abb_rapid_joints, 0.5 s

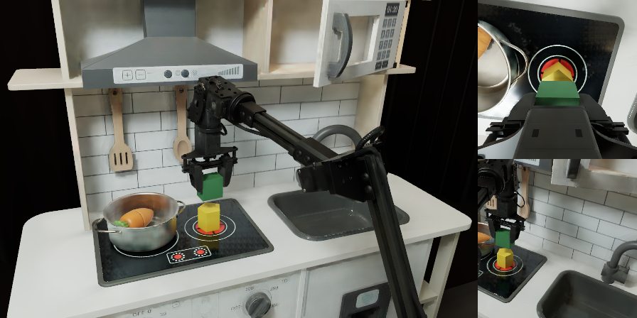R joints 16 26 -39 -1 103 12, 381 108 95, -1 0 -100, 7 -100 0, 37. Camera -196 334 391, 83 -40 -38, -42 -91 3
MoveAbsJ [16.5,26.4,-38.8,-1.3,102.7,11.8], vmax, fine, tool0;
g_MoveTo 37.2;

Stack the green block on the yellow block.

MoveAbsJ [16.5,24.6,-33.4,-1.2,98.0,11.8], vmax, fine, tool0;
g_MoveTo 25.7;
